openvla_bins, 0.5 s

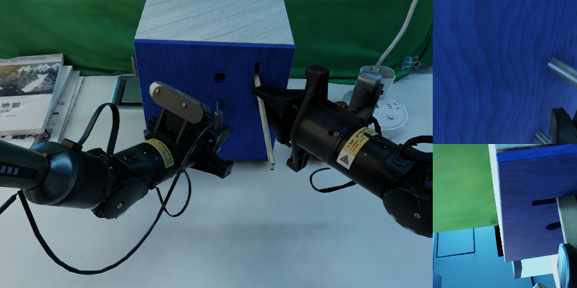R 66 -62 492, -64 -50 59, -4 78 62, 12. L 1 -21 574, 58 -31 75, 78 48 -41, 16. Camera 516, 3 -69 -72

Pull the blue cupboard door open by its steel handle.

128 129 128 128 129 127 0 128 128 128 128 128 128 21
